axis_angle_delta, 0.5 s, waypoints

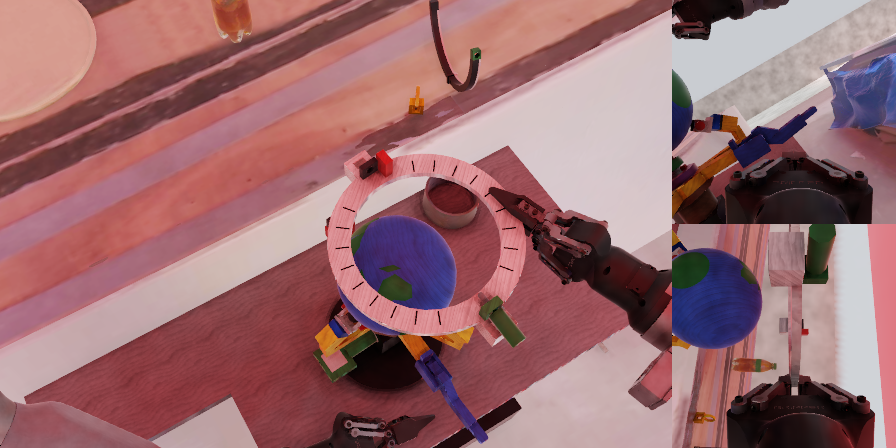R 485 -69 239, 49 87 -3, -4 5 100, 8. L 307 -52 -22, 55 -83 -9, -75 -44 -49, 0. Camera 99 29 882, 45 8 -89, 18 -98 0

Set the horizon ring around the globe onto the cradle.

right position: 0.3 2.0 -1.8; rotation: 0.67 0.49 -0.56 4.3; gripper: 0.0
left position: 0.0 0.0 0.0; rotation: 0.56 0.83 -0.03 0.1
